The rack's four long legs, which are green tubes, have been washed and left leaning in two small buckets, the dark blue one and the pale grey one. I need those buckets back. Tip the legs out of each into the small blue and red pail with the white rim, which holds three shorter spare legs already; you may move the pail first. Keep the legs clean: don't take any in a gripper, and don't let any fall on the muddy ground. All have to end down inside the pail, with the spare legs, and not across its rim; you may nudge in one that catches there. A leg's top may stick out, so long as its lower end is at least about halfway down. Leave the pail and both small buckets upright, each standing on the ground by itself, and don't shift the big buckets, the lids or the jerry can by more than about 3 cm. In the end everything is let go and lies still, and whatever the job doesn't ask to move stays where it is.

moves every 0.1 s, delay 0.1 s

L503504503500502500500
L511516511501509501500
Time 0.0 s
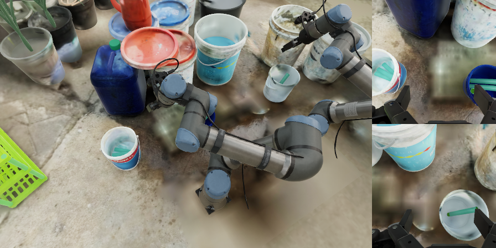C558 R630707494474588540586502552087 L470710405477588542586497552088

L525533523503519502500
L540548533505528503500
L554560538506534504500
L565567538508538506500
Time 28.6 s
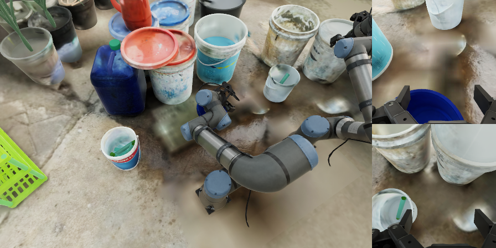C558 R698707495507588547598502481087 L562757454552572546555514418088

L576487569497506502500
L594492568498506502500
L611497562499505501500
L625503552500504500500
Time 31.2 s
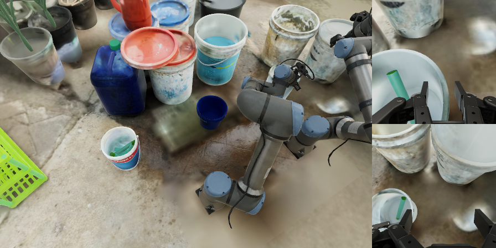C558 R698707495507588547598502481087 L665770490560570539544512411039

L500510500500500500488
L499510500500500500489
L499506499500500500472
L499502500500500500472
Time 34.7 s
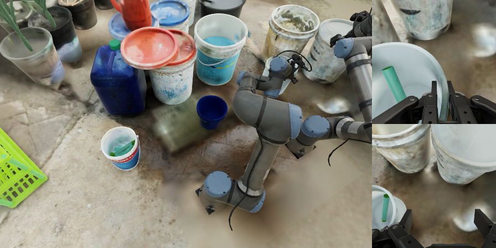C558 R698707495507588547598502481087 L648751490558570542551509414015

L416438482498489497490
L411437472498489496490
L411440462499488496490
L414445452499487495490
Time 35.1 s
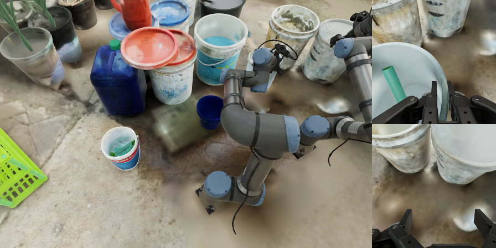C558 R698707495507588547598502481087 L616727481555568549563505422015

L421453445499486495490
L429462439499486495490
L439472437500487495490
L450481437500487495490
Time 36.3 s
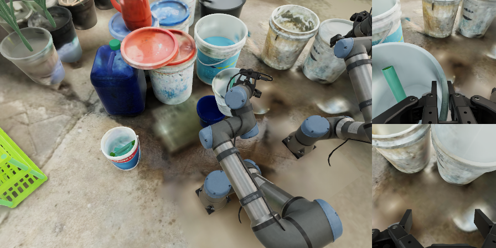C558 R698707495507588547598502481087 L572711430540560569588494454015

hold
hold
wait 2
L494500504500497499490
L475498513498491498490
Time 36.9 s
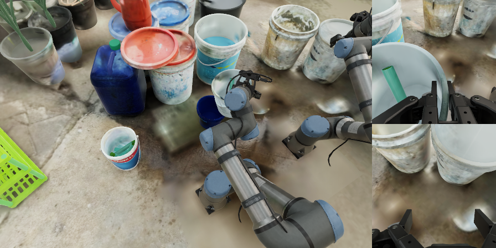C558 R698707495507588547598502481087 L572711430540561569589494454015

L446495526496480496490
L415492534494470493490
L388490535494462491490
L364489529494456489490
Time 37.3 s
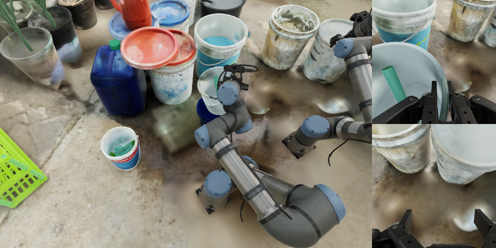C558 R698707495507588547598502481087 L545709441520563575598485486015

L346489517495451487490
L398494506497467491490
L392494493499466491490
L376493479500461490490
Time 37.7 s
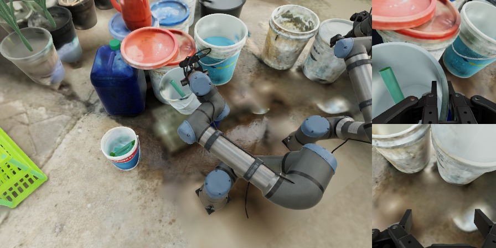C558 R698707495507588547598502481087 L504706445493565575591474531015

L390494480500466492490
L399496469501467492490
L393496455503464492490
L406497459502469493490
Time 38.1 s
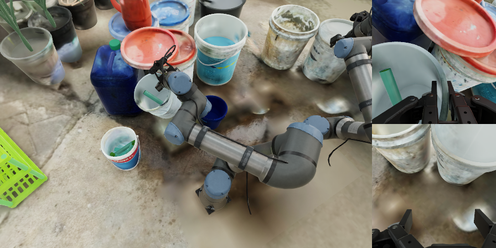C558 R698707495507588547598502481087 L464703436468567567566464566015

L422498457503474494490
L428498454503475495490
L418498443504470494490
L452499463502482497490
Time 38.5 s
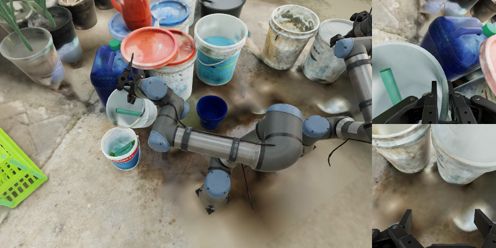C558 R698707495507588547598502481087 L428702416448568552529457585015

L479500483501492499490
L495500496
hold
hold
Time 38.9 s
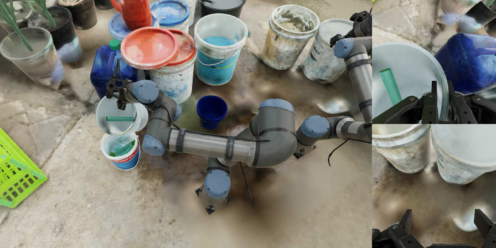C558 R698707495507588547598502481087 L423702412445568549523456587015

hold
L499506501507501495490
L498511502515501491490
L496514501520502488490
L495514501520502489490
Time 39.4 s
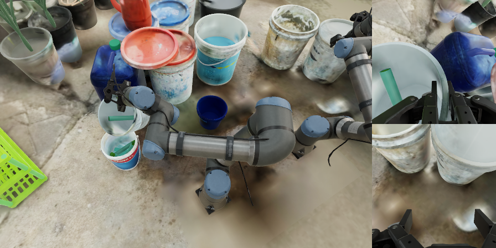C558 R698707495507588547598502481087 L423704412451565558520444581015

L493512500519502489490
L492512499520501489490
L491510497520501489490
L490510496520501489490
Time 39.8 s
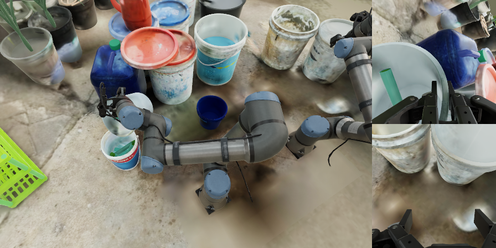C558 R698707495507588547598502481087 L420709412461553576511421561015

L489508494519501490490
L489508493519500490490
L489507491518500491490
L489506491517500492490
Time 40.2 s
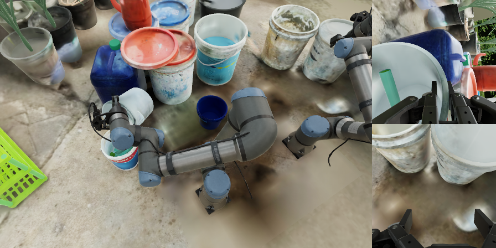C558 R698707495507588547598502481087 L416711410468537587501408540015

L489506490516500493490
L489505490515500493490
L490505489514500493490
L490505489514500493490
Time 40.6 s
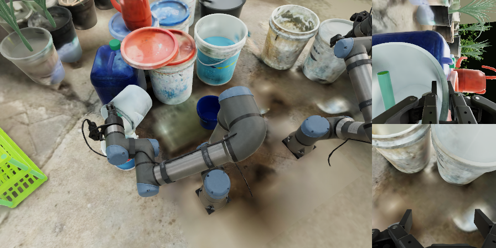C558 R698707495507588547598502481087 L412713406471523593493403522015

L490505488514499493490
L490505488514499494490
L491504488513499494490
L491505488512499495490
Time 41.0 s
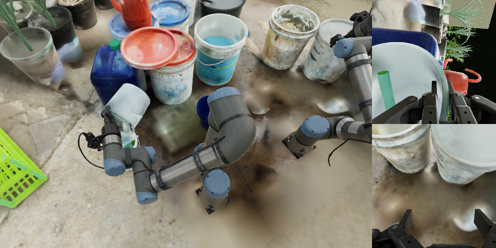C558 R698707495507588547598502481087 L409714402471508595485401504015

L491505488512499495490
L491505488512499495490
L492505488512499495490
L492505487511499495490
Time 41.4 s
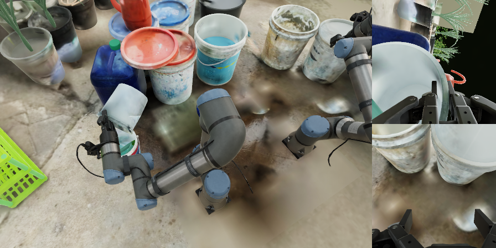C558 R698707495507588547598502481087 L406715398470496595479403490015

L492506487511499495490
L491506487511499495490
L492506487511499495490
L492506487511499495490
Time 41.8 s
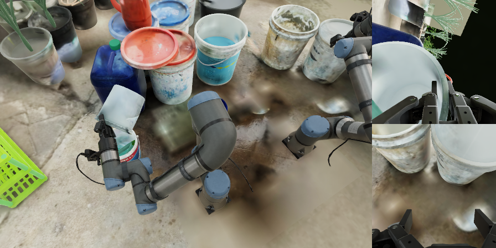C558 R698707495507588547598502481087 L403717393468485594474407476015

L493507487511499495490
L492507487510499495490
L493507487510499495490
L493507487510500495490
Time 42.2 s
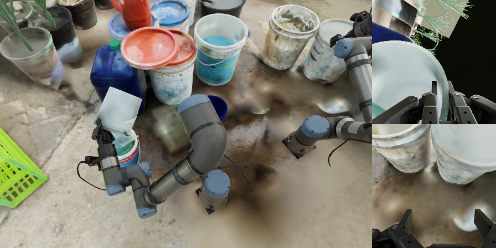C558 R698707495507588547598502481087 L400719389467476591469411465015

L493508487511499495490
L493508487510499495490
L493508487510499495490
L493509487510500495490
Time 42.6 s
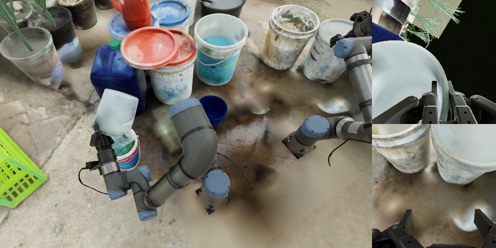C558 R698707495507588547598502481087 L398722384464466587464420453015

L493509487511500495490
L494509488510499495490
L496506492506499497490
L497506493506499497490
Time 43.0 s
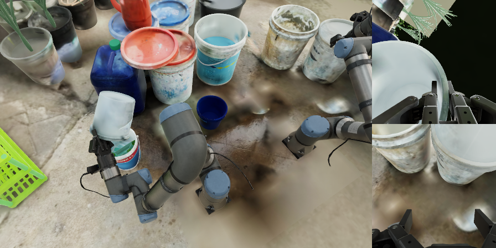C558 R698707495507588547598502481087 L396725380461458582460428444015

L497506493506500497490
L496507492507500496490
L496507493506500497490
L496507493506500497490
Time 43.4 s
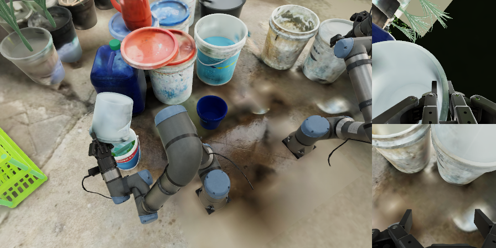C558 R698707495507588547598502481087 L394727378459454579457433439015

L497506494506500497490
L498505495505500497490
L498505496504500498490
L498505496504500498490
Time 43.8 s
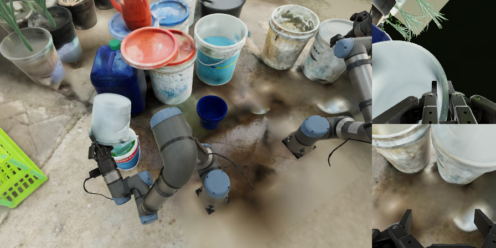C558 R698707495507588547598502481087 L393729376458450576455439435015

L498505497504500498490
L498504497504500498490
L498504497503500498490
L499504497503500498490
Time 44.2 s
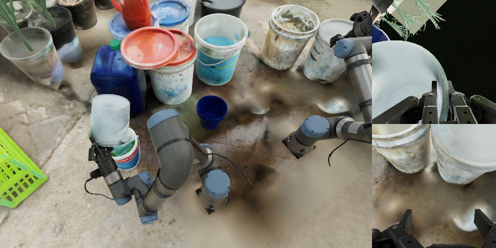C558 R698707495507588547598502481087 L393730375457448573454443432015

L499503498
L499504498503501498490
L499503498
L499502498502500499490
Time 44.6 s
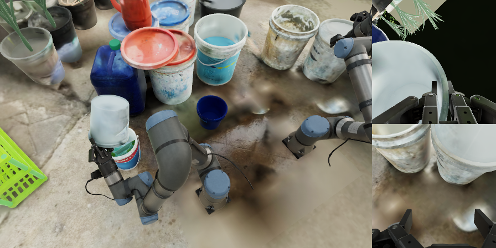C558 R698707495507588547598502481087 L392731374456446572452446431015

L499502498502500499490
L498502498
L499503499502500499490
L499502499502500499490
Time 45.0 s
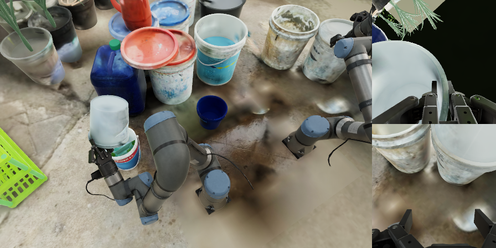C558 R698707495507588547598502481087 L392731374456446571452447430015

L499503498
L499503498503501498490
L499503498
L499502498503500499490
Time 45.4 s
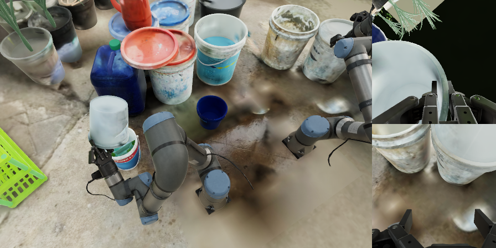C558 R698707495507588547598502481087 L392732373455444570451450429015

L499502499
hold
hold
hold
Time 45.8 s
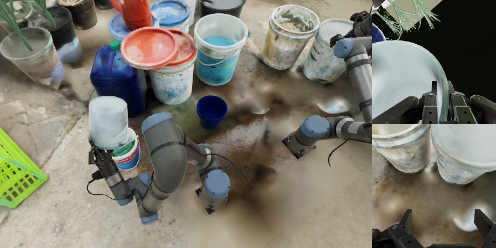C558 R698707495507588547598502481087 L392733373455443569451451428015

hold
L500496503496499500490
L500491506493498500490
L501487509489498501490
L502488509489498501490
L502488509488498502490
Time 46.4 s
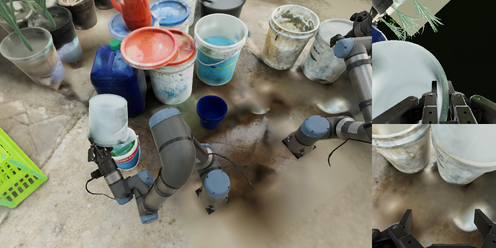C558 R698707495507588547598502481087 L392729376454451574452443433015

L502488509488498502490
L502488509487499503490
L503488510487499503490
L503489510487499503490
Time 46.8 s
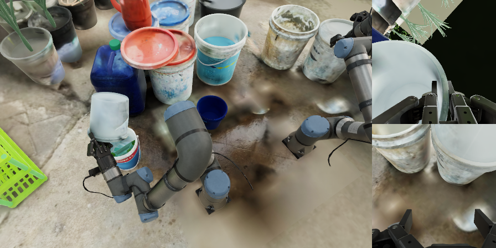C558 R698707495507588547598502481087 L392725379454462580455432442015

L504489511486500503490
L504490511486501504490
L504490511486501504490
L504490511486501505490
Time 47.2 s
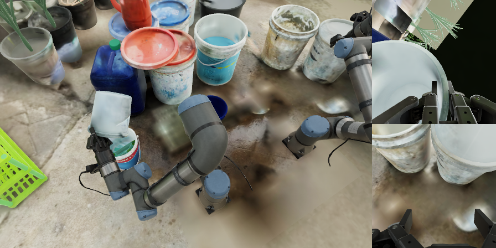C558 R698707495507588547598502481087 L394722383455474586458421455015

L505489512485502505490
L505490511486503505490
L505490511486504505490
L505490511487505506490
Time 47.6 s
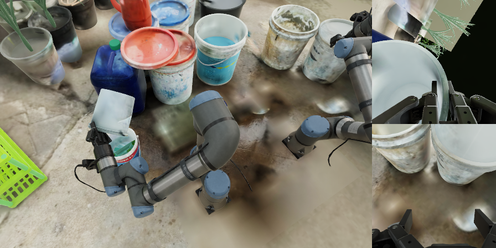C558 R698707495507588547598502481087 L395719387459488591462412471015

L506489511487505506490
L506489510487506506490
L507489510487506506490
L507489509488507506490
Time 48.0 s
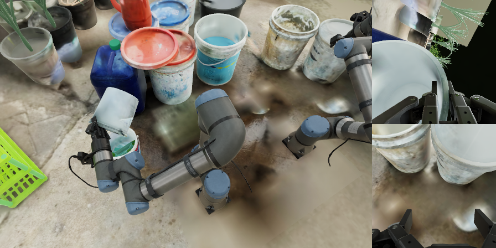C558 R698707495507588547598502481087 L397715391467501594468406489015

L507489509489507506490
L507488509489508506490
L507489509490509506490
L507489509490509505490
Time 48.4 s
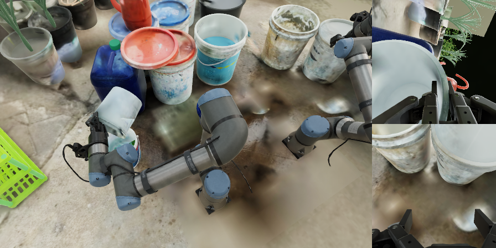C558 R698707495507588547598502481087 L400711394475512596474404505015

L507489508491510506490
L508490508491510505490
L507490508492511506490
L508490508492512506490
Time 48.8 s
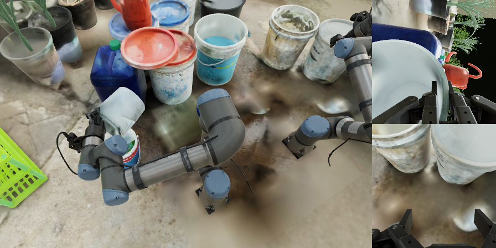C558 R698707495507588547598502481087 L403707397487521597483403519015

L508490508492513506490
L508489507493513506490
L508490508493514505490
L508490508494516506490
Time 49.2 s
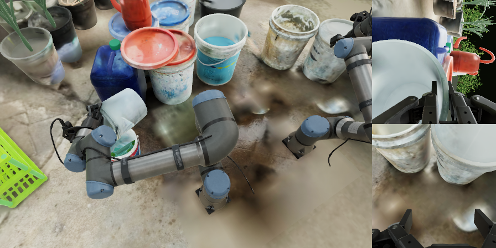C558 R698707495507588547598502481087 L405703400501530596494405530015

L508491509495517505490
L505494505497511504490
L502498502499505501490
hold
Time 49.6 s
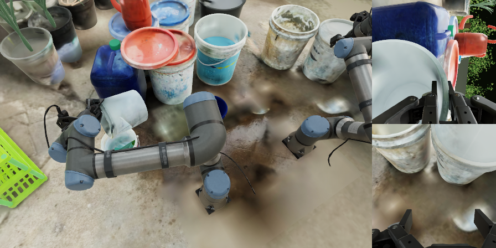C558 R698707495507588547598502481087 L407700403514534593504406534015

hold
hold
hold
L504501501500501502490
L513504505499503505490
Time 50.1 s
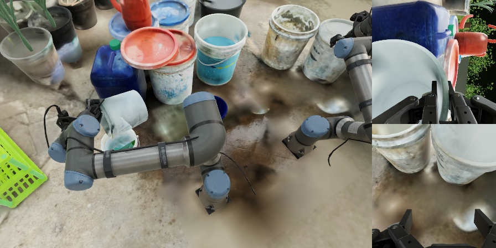C558 R698707495507588547598502481087 L408700402514534593504406534015

L527508512499506511490
L542513517498509517490
L554519521498512523490
L565525523497515526490
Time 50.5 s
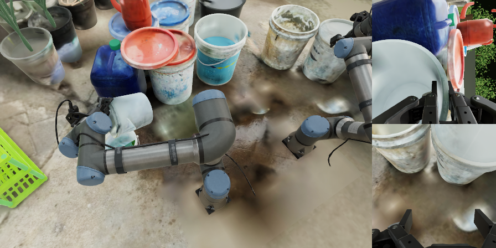C558 R698707495507588547598502481087 L421705408516539591525410534015

L573532523498517529490
L580539522498519532490
L583546520498520534490
L584552517498521535490
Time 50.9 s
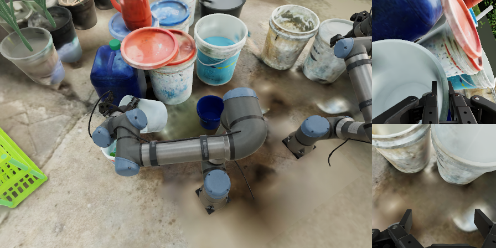C558 R698707495507588547598502481087 L449719416520549585565429526015

L583557513498522535490
L579560509499522534490
L574562506499521533490
L566562503499520530490
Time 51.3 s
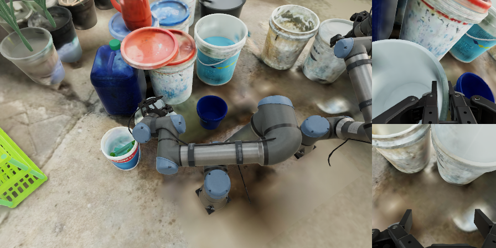C558 R698707495507588547598502481087 L478740420519559579594465504015

L558559500499518528490
L549553499499516524490
L539544498500513520490
L528534498499510515490
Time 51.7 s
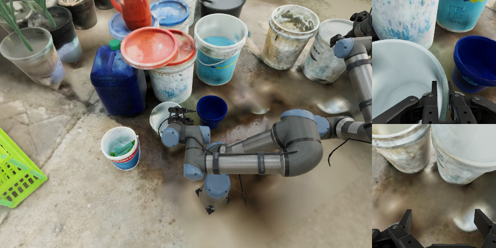C558 R698707495507588547598502481087 L498760420515565575599496484015

L516521498500506509490
L507509499500503504490
L502502500
hold
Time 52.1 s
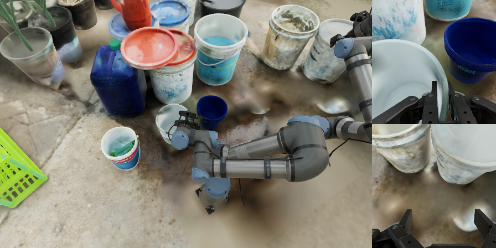C558 R698707495507588547598502481087 L502766419514566574598504478015

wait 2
L500505500
L500510500
L500514500
L500514500
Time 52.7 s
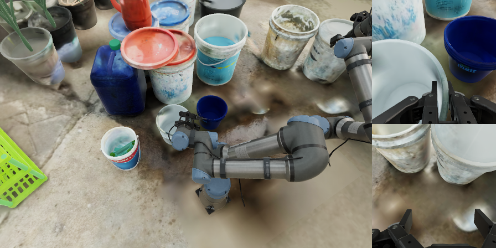C558 R698707495507588547598502481087 L502768419514566574597504478015

L500511500
L500509500
L500505500500500500524
L500502500500500500524
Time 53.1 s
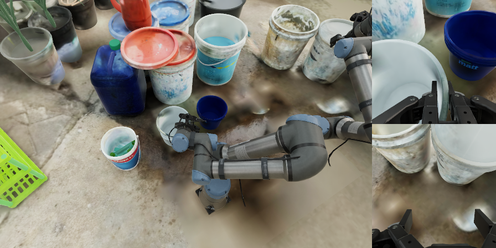C558 R698707495507588547598502481087 L502771419513566574597504478015

L500502500499500499524
L500501500499500499513
hold
hold
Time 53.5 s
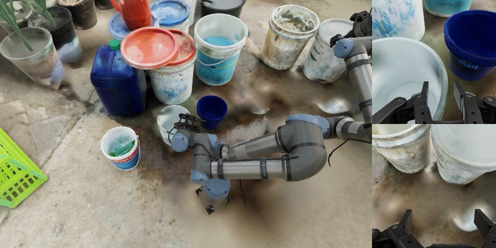C558 R698707495507588547598502481087 L502772419514566573598504478038

hold
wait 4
L500494500500500500510
L500489500500500500510
L500484500500500500518
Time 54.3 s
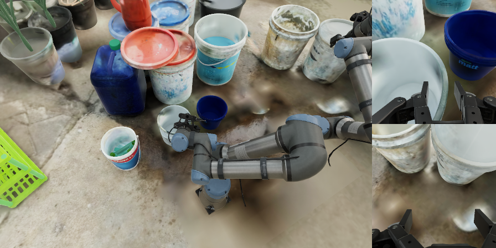C558 R698707495507588547598502481087 L502770419514567573598504478048

L500485500500500500510
L501484500500500500519
L501485500500500500511
L501484500500500500520
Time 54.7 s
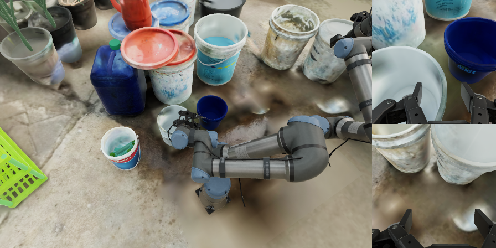C558 R698707495507588547598502481087 L502765419514567573598503478063

L500485500500500500510
L500484500500500500519
L500485500500500500510
L501490500500500501510
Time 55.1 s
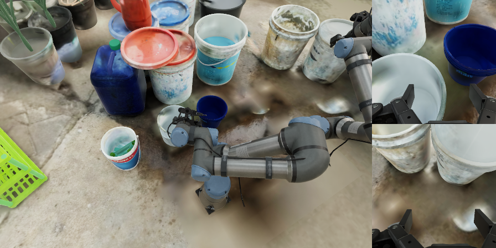C558 R698707495507588547598502481087 L502759419514567573598503478088

L501496500
hold
hold
hold
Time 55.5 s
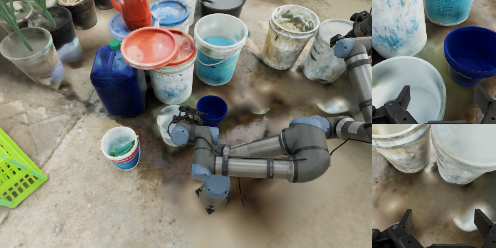C558 R698707495507588547598502481087 L502757419513567573598504478087

hold
hold
hold
hold
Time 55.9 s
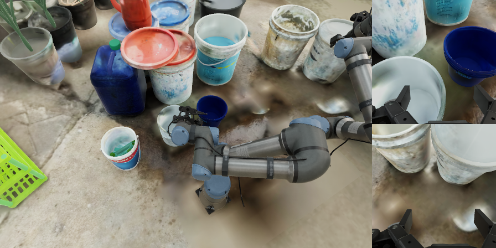C558 R698707495507588547598502481087 L502758419513567573598504478087

hold
hold
hold
hold
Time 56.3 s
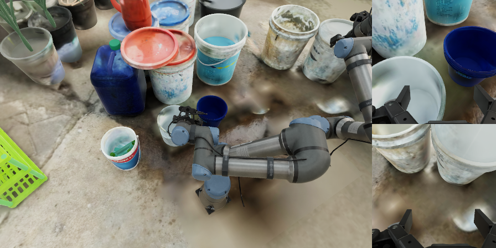C558 R698707495507588547598502481087 L502758419513567573598504478087

hold
hold
